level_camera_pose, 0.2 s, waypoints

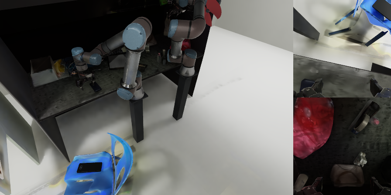R 248 494 1669, -27 88 40, -83 0 -56, 88. L -468 800 952, -2 100 -5, -69 -5 -72, 88. Camera 917, 0 69 72, 100 0 0
R562623667473588540417500444088 L383700488498600495431495428088

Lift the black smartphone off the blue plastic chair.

L383696460496599490444489418087
